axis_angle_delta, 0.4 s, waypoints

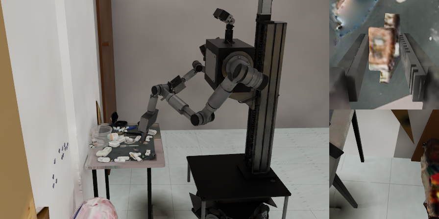R 310 -411 151, 79 -3 -62, 0 -100 4, 92. L 455 34 43, 22 -10 -97, -42 -91 0, 22. Camera 519 1773 860, -10 -93 -34, -99 10 0

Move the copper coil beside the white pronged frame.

right position: 0.0 0.0 0.0; rotation: 0.83 0.56 0.03 0.1
left position: -1.6 -1.8 -0.1; rotation: 0.00 0.89 -0.46 0.2; gripper: 1.2
